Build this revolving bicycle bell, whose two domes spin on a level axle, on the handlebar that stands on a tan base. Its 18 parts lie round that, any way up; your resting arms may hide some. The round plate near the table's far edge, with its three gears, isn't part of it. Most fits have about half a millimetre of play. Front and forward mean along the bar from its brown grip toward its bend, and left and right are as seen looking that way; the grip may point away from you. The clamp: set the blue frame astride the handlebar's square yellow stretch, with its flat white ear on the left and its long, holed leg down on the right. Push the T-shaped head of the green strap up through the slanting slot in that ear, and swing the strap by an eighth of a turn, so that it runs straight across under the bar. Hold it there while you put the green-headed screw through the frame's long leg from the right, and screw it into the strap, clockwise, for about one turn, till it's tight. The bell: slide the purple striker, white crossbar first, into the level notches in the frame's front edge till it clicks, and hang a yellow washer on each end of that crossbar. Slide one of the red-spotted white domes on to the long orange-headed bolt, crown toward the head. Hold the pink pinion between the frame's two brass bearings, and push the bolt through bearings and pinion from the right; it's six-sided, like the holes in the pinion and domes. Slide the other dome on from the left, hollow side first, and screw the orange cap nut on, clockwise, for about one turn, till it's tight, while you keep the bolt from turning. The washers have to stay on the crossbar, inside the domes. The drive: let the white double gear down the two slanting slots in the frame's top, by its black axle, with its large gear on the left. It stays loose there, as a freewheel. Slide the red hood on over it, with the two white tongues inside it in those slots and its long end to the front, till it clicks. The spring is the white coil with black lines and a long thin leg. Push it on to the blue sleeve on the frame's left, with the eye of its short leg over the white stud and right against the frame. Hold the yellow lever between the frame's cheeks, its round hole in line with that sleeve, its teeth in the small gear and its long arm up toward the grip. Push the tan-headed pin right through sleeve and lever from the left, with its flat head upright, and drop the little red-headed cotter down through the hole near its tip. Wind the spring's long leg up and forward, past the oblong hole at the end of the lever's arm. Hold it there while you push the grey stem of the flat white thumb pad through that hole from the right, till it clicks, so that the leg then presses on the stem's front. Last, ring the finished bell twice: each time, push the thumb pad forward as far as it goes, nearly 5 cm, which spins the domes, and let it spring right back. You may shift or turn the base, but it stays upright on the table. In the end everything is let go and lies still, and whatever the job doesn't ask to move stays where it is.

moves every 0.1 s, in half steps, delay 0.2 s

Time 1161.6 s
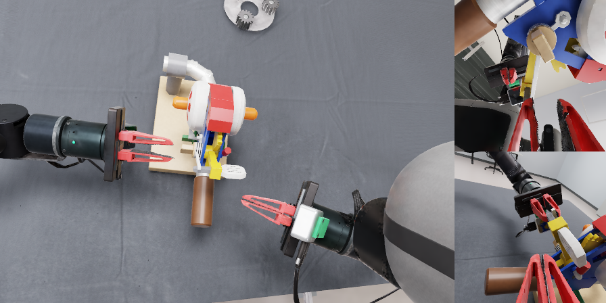C566 R534621276408517535528468591000 L509624294599487490502449586017

R500508522504506496500
R500508522504506494500
R500508522504506494500
R498506522506506496500
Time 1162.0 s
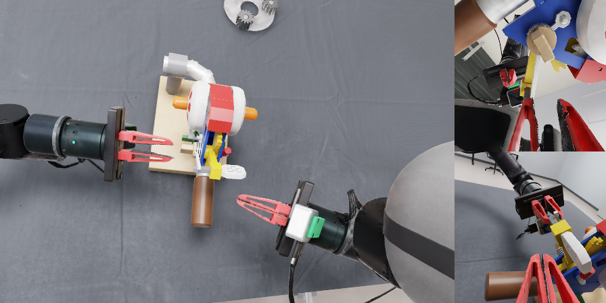C566 R532621276408518535528469591000 L509624294599487490502449586017

R498506522504506496500
R500506522504506496500
R500506522504506496500
R502508522504508496500
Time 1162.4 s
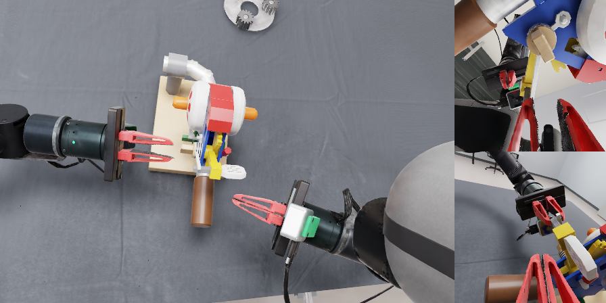C566 R531621276408517534528468591000 L509624294599487490502449586017

R502508522504508496500
R503506520504506496500
R504506522504506496500
R504508522504506496500
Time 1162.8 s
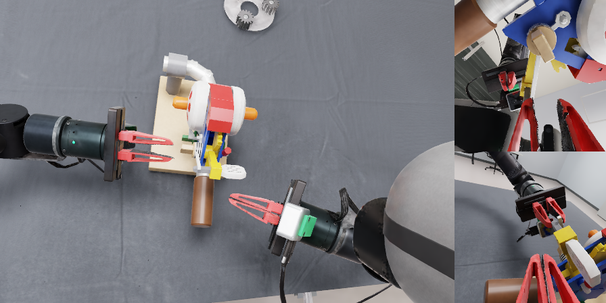C566 R529621276408517535528468591000 L509624294599487490502449586017

R502508522504506496500
R502506522504506496500
R503506520504506496500
R503506520504508496500
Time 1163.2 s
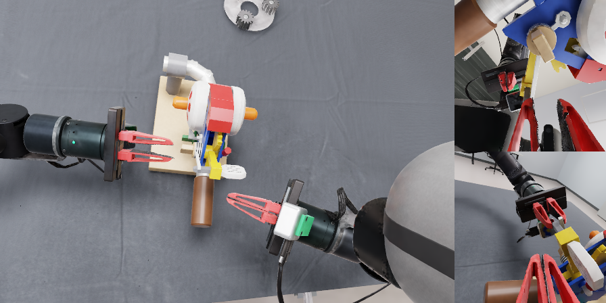C566 R529621276408517534528468591000 L509624294599487490502449586017

R502508522504508496500
R503508520504506496500
R506508523504506496500
R508506523504506496500
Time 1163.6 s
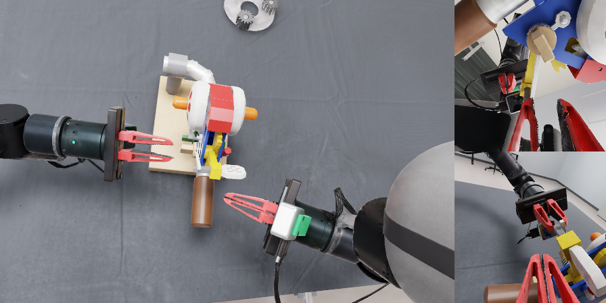C566 R528621277408517535528468591000 L509624294599487490502449586017

R508506521504506496500
R508508521504506496500
R508508521504506496500
R509506517504506496500
R505502510
R504502506
